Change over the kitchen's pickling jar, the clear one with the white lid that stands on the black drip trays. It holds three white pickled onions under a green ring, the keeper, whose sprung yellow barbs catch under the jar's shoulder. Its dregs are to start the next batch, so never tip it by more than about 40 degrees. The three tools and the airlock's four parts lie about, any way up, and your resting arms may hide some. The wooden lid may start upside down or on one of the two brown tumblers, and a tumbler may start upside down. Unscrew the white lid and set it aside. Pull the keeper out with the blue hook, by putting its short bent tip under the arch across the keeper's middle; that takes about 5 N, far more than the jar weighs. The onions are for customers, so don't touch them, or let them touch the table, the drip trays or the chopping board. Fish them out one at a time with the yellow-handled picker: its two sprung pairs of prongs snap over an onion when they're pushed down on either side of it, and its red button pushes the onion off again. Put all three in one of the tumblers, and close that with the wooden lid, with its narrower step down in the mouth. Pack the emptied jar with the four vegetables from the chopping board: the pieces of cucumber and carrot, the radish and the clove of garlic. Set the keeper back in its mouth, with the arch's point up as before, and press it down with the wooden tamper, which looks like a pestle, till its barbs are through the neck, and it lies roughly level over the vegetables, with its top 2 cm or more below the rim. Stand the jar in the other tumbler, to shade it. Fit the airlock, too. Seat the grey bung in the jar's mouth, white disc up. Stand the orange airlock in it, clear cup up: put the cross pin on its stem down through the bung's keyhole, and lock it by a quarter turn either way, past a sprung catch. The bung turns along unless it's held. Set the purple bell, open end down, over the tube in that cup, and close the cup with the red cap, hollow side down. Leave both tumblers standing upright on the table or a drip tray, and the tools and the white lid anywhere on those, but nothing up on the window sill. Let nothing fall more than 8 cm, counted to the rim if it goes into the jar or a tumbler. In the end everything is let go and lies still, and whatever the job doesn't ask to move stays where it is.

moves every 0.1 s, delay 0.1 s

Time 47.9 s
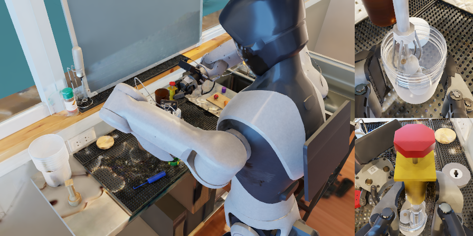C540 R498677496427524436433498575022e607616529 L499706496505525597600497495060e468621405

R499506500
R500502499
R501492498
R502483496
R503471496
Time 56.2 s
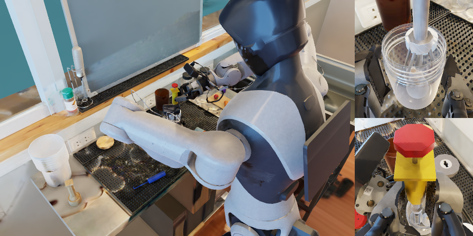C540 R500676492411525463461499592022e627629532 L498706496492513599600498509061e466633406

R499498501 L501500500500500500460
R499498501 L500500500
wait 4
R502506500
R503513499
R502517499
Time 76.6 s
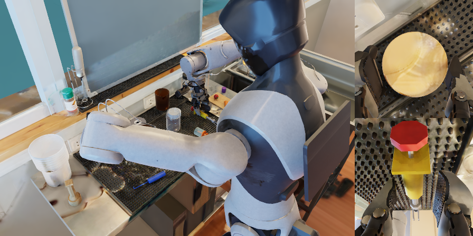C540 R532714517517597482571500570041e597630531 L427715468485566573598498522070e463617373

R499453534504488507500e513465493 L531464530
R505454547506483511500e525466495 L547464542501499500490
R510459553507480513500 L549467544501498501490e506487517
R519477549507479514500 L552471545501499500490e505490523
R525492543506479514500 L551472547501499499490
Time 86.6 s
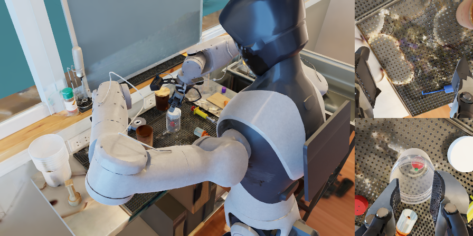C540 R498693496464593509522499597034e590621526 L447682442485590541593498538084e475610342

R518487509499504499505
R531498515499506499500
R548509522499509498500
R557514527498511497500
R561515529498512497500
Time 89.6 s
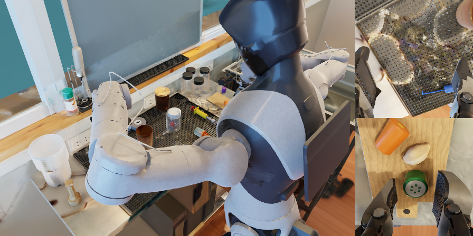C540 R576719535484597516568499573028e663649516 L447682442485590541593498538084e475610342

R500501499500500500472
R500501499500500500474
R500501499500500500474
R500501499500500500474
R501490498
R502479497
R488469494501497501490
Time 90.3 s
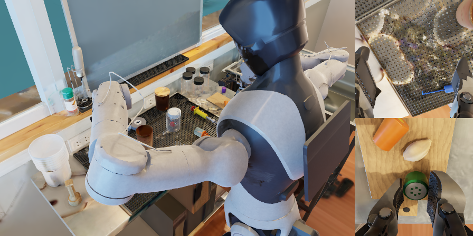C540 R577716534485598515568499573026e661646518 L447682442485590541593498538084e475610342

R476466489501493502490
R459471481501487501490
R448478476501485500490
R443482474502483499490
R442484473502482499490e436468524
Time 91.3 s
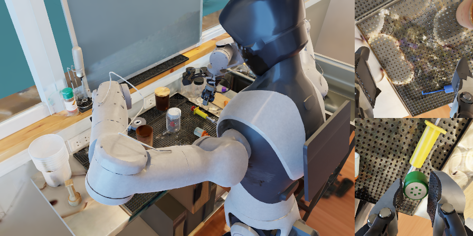C540 R531696511478597506528500596026e618623531 L447682442485590541593498538084e475610342

R441484469501483500490
R445485471500484500490
R449486472500485500490
R461495479500489500490
R471503483500492500490
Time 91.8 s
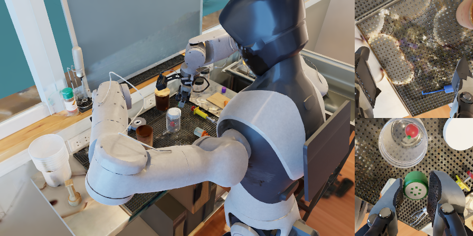C540 R503689496477597500500499600026e591618525 L447682442485590541593498538084e475610342

R485511491500496499490
R494514496
R499510499
R500504500
hold
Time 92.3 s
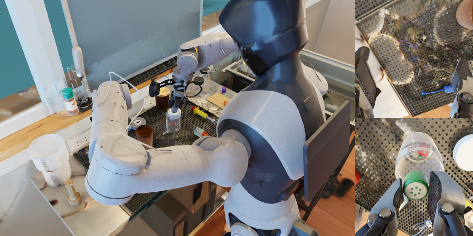C540 R500693494478597500496500600026e585620523 L447682442485590541593498538084e475610342

hold
R500500500500500501514
R500500500500500501512
R500500500500500500510
hold
hold
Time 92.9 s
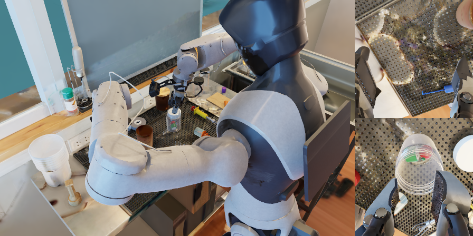C540 R500693494477597500496499600037e585620523 L447682442485590541593498538084e475610342

hold
hold
R502491501
R504483502
R514487510500500501507
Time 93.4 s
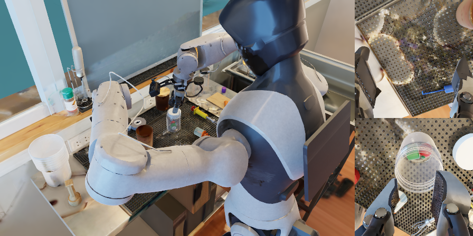C540 R501691494478598500496499600037e588620524 L447682442485590541593498538084e475610342

R524497517500500501507
R538508527500501500505
R547513533
R552516536
R552516536
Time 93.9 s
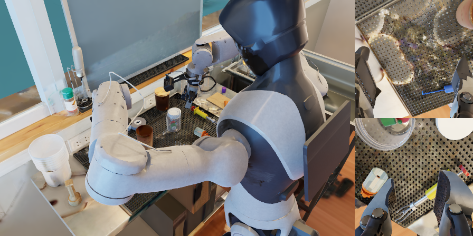C540 R519694507478597500495499600043e606621529 L447682442485590541593498538084e475610342

R552515536
R552515536
R552516535
R552516534
R552516533
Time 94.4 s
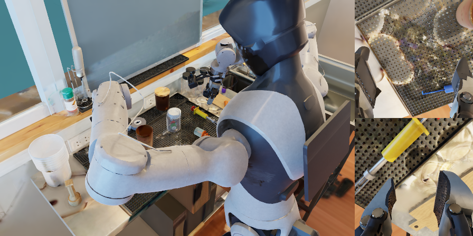C540 R544702524478597500495499600043e633630530 L447682442485590541593498538084e475610342

R551516533
R543513528
R536511524
R525507517
R518505512
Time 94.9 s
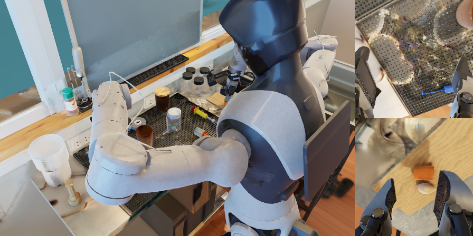C540 R563709538478597500496499600043e652639524 L447682442485590541593498538084e475610342

R508502506
R503501503
hold
hold
R498511500
R495522500500502500500
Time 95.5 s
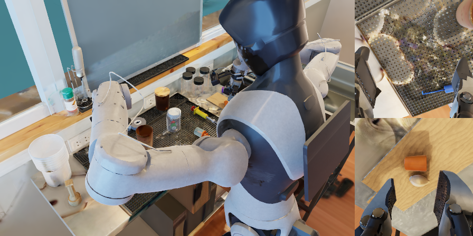C540 R565710539477597500496499600043e655641523 L447682442485590541593498538084e475610342

R495527498
R495524498499501499500
R498514498500501499460
R500506499500500500460
R499501499500500500469
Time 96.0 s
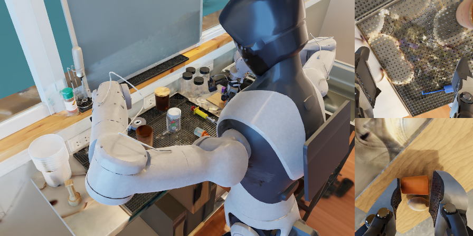C540 R563719539477597501499499600028e652641525 L447682442485590541593498538084e475610342

R500501499500500500472
R500501499500500500472
R500501499499500500472
R501489499
R502476499
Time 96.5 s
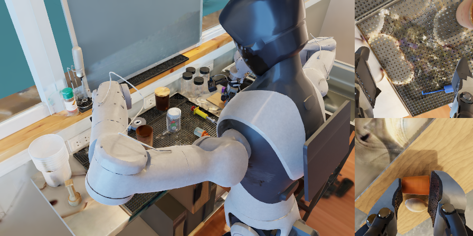C540 R563718539478597500499500600028e651640525 L447682442485590541593498538084e475610342

R487466492501498501490
R473464485501497501490
R457470473501494501490
R446476468502492501490
R441480463502491500490
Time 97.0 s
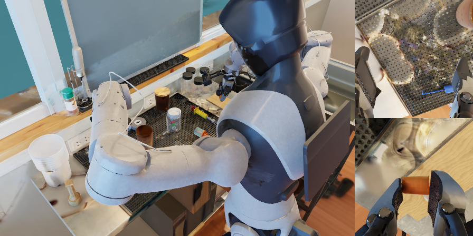C540 R552705531477597498495501600028e643634528 L447682442485590541593498538084e475610342

R441481463501491500490
R441481462501491500490e436484508
R441481462501492500490e435488503
R441482460500492500490
R441482461501492500490
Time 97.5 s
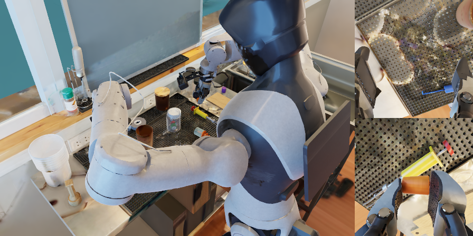C540 R524696512478597496483500598028e614624531 L447682442485590541593498538084e475610342

R443482462501492500490
R445482463500493500490
R456490470500494501490
R466499476500495501490
R483509487
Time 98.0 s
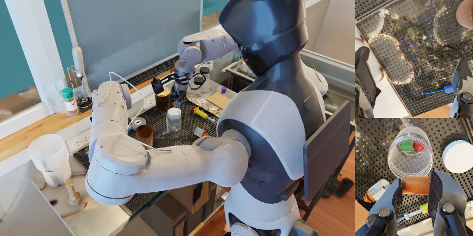C540 R499690495478597494471499596028e588620525 L447682442485590541593498538084e475610342

R493514494
R498510499
R500504499
hold
hold
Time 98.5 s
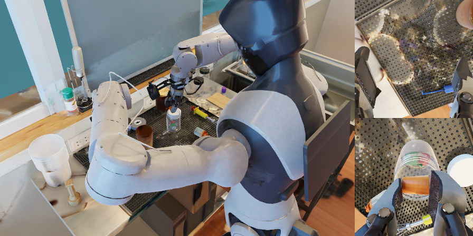C540 R497693494478597493470500596028e584622523 L447682442485590541593498538084e475610342

hold
hold
R499499500500500500514
R499499500500500500512
R499500500500500500510
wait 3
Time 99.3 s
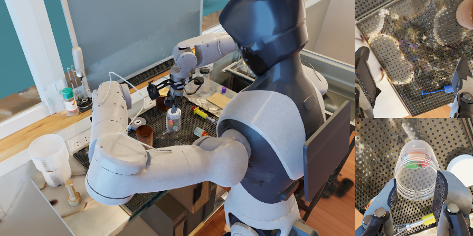C540 R497693494478597494471500596038e583622523 L447682442485590541593498538084e475610342

hold
R502491501500501500494
R504482502500502500494
R515487509500511500500
R526498516500519500500
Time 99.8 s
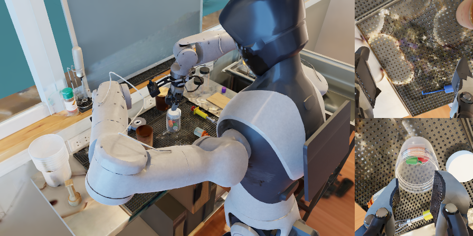C540 R499690495478597495474500597034e586620524 L447682442485590541593498538084e475610342

R537508522500525500500
R542511526500528500500
R545512526500528500500
R544512526500528500500
R544513525499528500500
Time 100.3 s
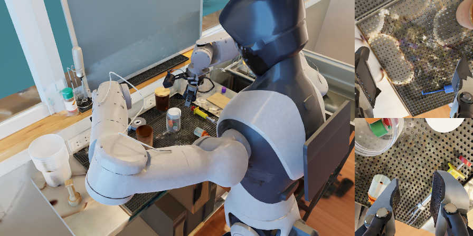C540 R518694508478597507525499597033e604621530 L447682442485590541593498538084e475610342

R544513525499529500500
R544513525499529500500
R544513524499528500500
R545514524499529500500
R548510532502531499500e523442472
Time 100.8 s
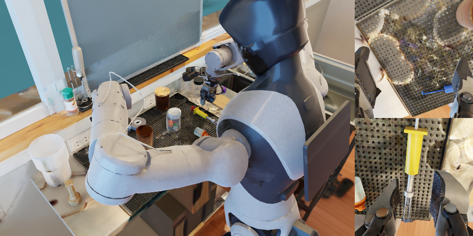C540 R538701518483598513568502574033e621620530 L447682442485590541593498538084e475610342

R550509535503533499500e522455474
R549509534503532499500
R546510529502529499500
R544512525500529499500e520491489
R539510521500525499500e517494491
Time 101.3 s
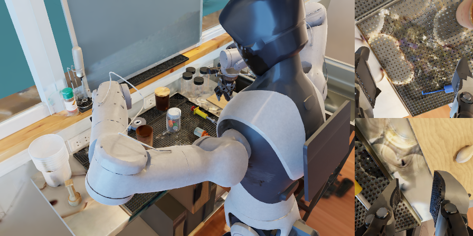C540 R558706532492597522595500532033e631606522 L447682442485590541593498538084e475610342

R534508519500521499500
R523506512500515500500
R516505508500510500500e499489492
R508502504499505500500e494486492
R506500503
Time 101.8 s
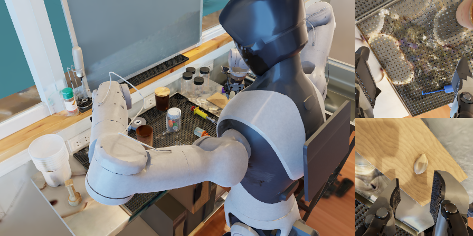C540 R571709539500597523600500504033e636604519 L447682442485590541593498538084e475610342

hold
hold
hold
R501512501500503500500
R501523502500506500500
R503526501500506499500e473496505
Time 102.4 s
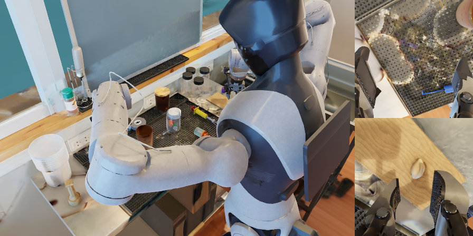C540 R571713540500597523600500499033e633602519 L447682442485590541593498538084e475610342

R502523501500505499500e470492502
R504513502501503498466
R503506500500501499466
R501501500500500500479
R501501500500500500486
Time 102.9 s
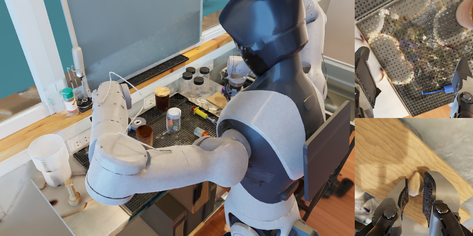C540 R571719540501597523600500495015e625601519 L447682442485590541593498538084e475610342

R501501499500500500486
R501501499500500500486
R501490498
R500480497
R488470492500496500490e491473478
R477466486500492500490e480467474
R463470480502486499490
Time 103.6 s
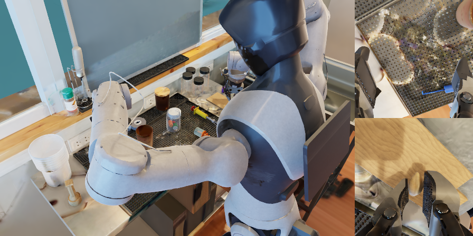C540 R569711537501598521600500498015e624596515 L447682442485590541593498538084e475610342

R451477474502483500490
R444483469501481500490e457485483
R444484468500481500490e455485479
R445483469501481499490
R445483470501480500490
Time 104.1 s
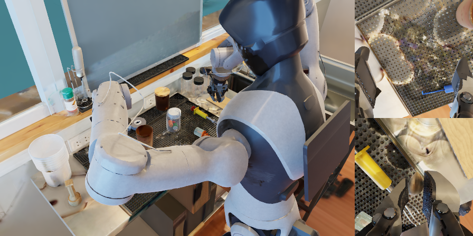C540 R542700522494598521596499530015e605587505 L447682442485590541593498538084e475610342

R444484468501480500490
R444484468501481500490e461495476
R444484467500481500490e460496472
R445484469501481500490
R449486471501483501490
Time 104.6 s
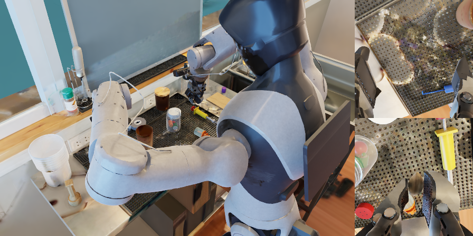C540 R516691506487598518580499559015e589586496 L447682442485590541593498538084e475610342

R453488472501484501490
R464496478500488500490
R473504483500491500490
R487512491500496500490e484506491
R495515495e489504493
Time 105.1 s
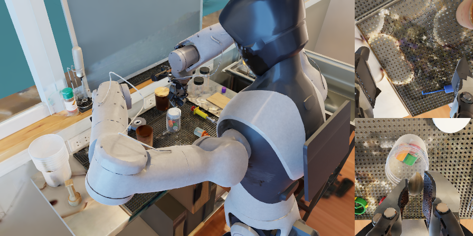C540 R500690497483597516569500573015e579589491 L447682442485590541593498538084e475610342

R500511500
R501505499
hold
hold
hold
R500500499500500500514 L511506500498502500486
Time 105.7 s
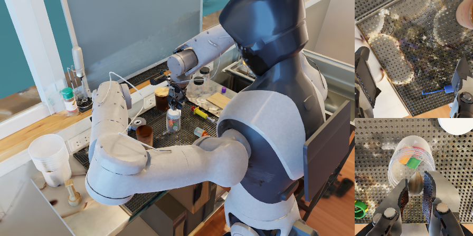C540 R500693497483597516568500573015e576590490 L447682442485590541593498538084e475609343

R500500499500500500512 L522511500496503500486
R500500500500500500509 L540521500494506499490
L551527500494508498500
R502490502500499500540 L559531499493510498500
R504479504501498500540 L561532499492510498500
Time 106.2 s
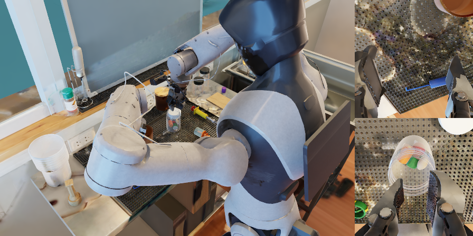C540 R500692496484597515568500574037e579589490 L466692442490593535596499529071e474606349

R517479519502495503532 L561532498492510498500
R529486532502492504513 L560532498492510499500
R543490545503491505500 L553528498493509499500
R548490548503490505500 L547525498494508498500e492500540
R551490550503490506500e567499530 L533517498496506499500e494504529
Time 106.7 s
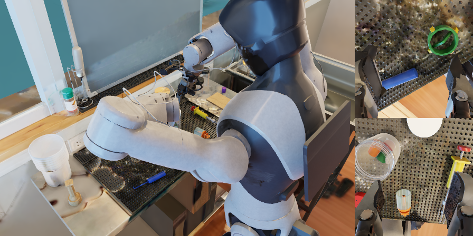C540 R512686510476596517557500582069e593584494 L491704442496597525599500516071e471602364

R550491549502490506500e570506530 L524512498497504499500
R549492546501489506500 L511506500
R549491547502490506500 L504503500
R542492542502492506500
R536493536501493505500e551520511
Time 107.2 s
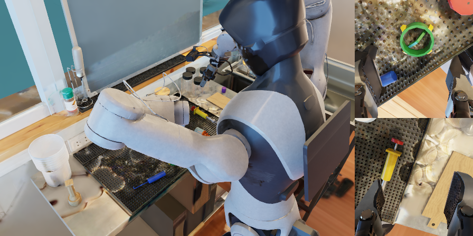C540 R535682534463592516537499593069e622586504 L499709442499598522599499511071e470603372

R526495525501495503500e538518510
R516496517500498503500
R508498508
R503499504
hold
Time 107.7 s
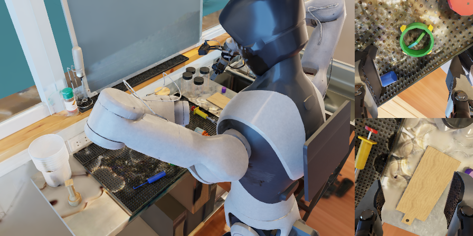C540 R545680543458590514531499595069e636591507 L499709442499598522599499511071e469603373

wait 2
L500511502
L501522504
L501526502
L501524501
L500514500499500500460
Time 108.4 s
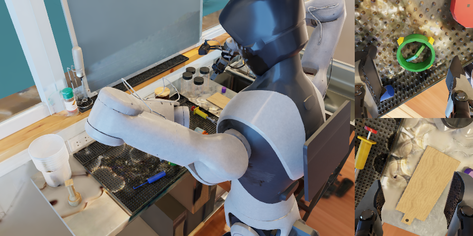C540 R545680543459590515531499595069e636591507 L499716444498597523599499511071e468606378

L500505499499500500460
L500500500500500500460
L500500500500500500460
L500500500500500500460
L500500500500500500460
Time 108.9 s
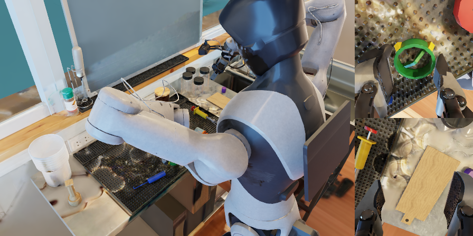C540 R545680543459590515531499595069e636591507 L499718444498598522599499511043e467607380

L500488500
L500475500
L500461518501504500490
L500455534501507500490
L497455551502509501490
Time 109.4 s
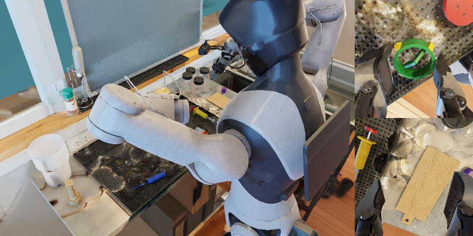C540 R545680543459590515531499595069e636591507 L499706449500598521600498507043e471602380

L498459557501510501490
L498465561501510501490
L499470563501511501490
L500479562501511500490e511506544
L500485562501511500490e511511546
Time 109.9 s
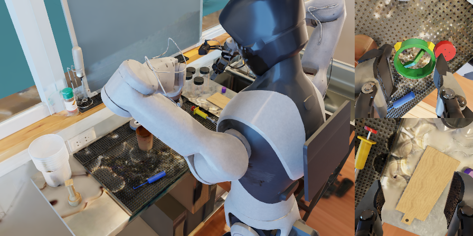C540 R545680543459590515531499595069e636591507 L498689479504598521599499487043e477598396

L500495549500508500490
L500502538500506500490
L500511519500503500490
L500517507
L500512500
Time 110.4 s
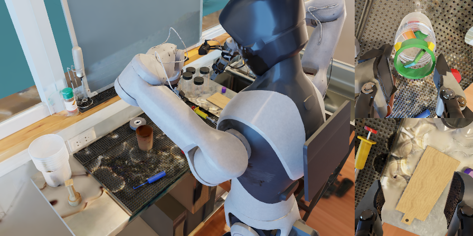C540 R545680543459590515531499595069e636591507 L498690495506598521598499478043e480602410

L500506498
hold
hold
L500503500
L500506500
L500508499
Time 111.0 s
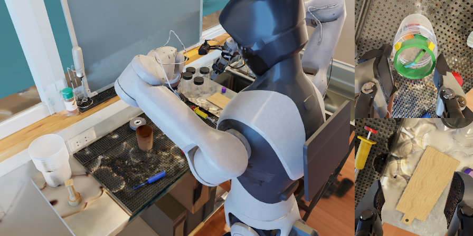C540 R545680543459590515531499595069e636591507 L498693495506598521598499478043e480603411

L500508499
L500505499499501500514
L500502499499501500514
L500500500500500500512
hold
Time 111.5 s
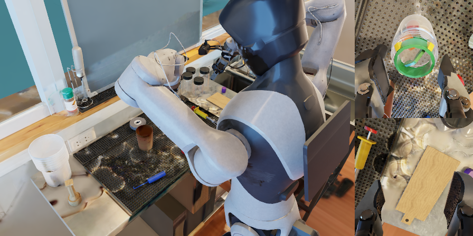C540 R545680543459590515531499595069e636591507 L498695495506598521598499478055e480604411

hold
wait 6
L498490496
L497481493501499499500
L492476478507496493495
L488477463512494487495
